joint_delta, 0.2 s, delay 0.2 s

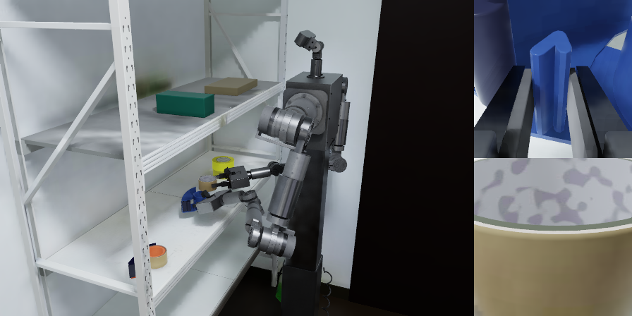R joints 90 -101 -118 -84 2 7 -12, 424 66 143, 86 50 -14, 50 -86 0, 79. L joints 79 69 -18 -99 50 58 -84, 449 192 79, 90 -19 -40, -21 -98 1, 11. Camera -332 1656 900, 35 -87 -34, -93 -37 0

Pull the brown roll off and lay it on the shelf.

R500500500500500500500492 L496546472545517544484489
